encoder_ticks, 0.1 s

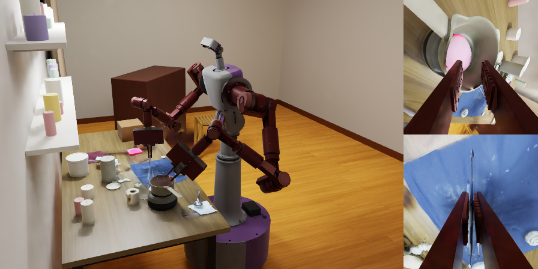R joints 157 -106 -115 -71 15 127 141, 476 -15 73, -1 -1 -100, -97 26 1, 5. L joints 62 52 -85 -121 -56 86 -81, 479 431 152, 51 -41 -76, 59 -47 66, 20. Base. Head 0 57. Camera 847 1822 873, -33 -88 -34, -94 35 0
3833,838,734,1244,2221,3489,3658,5,2757,2639,1078,670,1407,3022,1121,20,0,0,2048,2048,2700

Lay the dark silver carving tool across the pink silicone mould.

3836,837,735,1244,2221,3491,3658,0,2757,2639,1078,670,1407,3022,1121,19,0,0,2048,2048,2699
